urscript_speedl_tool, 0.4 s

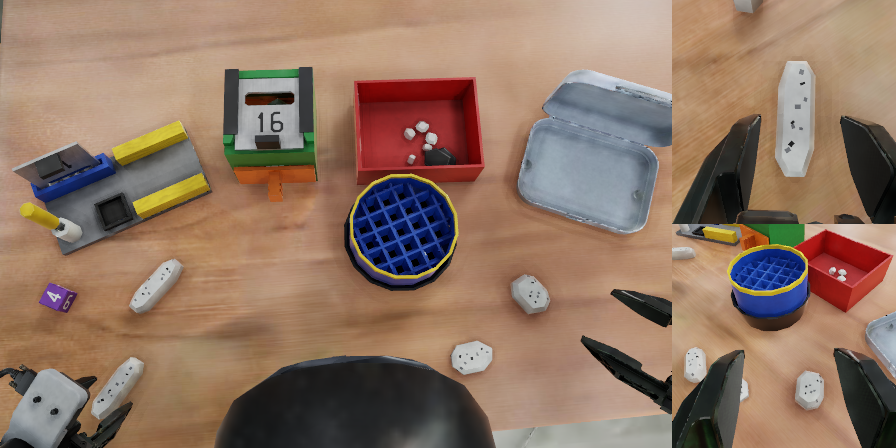R 251 532 45, -72 40 56, 64 9 76, 49. L -254 661 -27, 37 78 50, 84 -5 -54, 46. Camera 689, 0 97 25, 100 0 0

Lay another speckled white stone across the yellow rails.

speedl(in_tool([0.000, 0.000, 0.000, 0.00, 0.00, 0.00]), a=5) # right
rq_move(98) # right
speedl(in_tool([-0.012, 0.000, 0.039, 0.01, -0.01, -0.01]), a=5) # left
rq_move(110) # left
